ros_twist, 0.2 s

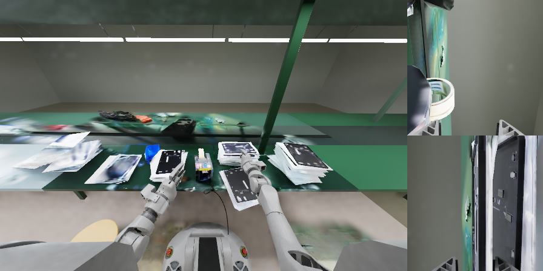R 579 -266 121, 98 -2 -17, -17 0 -98, 28. L 338 140 197, 94 -34 0, 0 0 100, 44. Base. Camera -119 25 672, 87 0 -50, 0 -100 0

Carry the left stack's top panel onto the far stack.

right_twist: {linear: {x: -0.054, y: -0.006, z: -0.005}, angular: {x: -0.01, y: 0.00, z: -0.01}}
right_gripper: {position: 0.030}
left_twist: {linear: {x: 0.020, y: 0.011, z: -0.036}, angular: {x: 0.02, y: 0.02, z: 0.25}}
left_gripper: {position: 0.044}
cmd_vel: {linear: {x: 0.000, y: 0.000}, angular: {z: 0.00}}
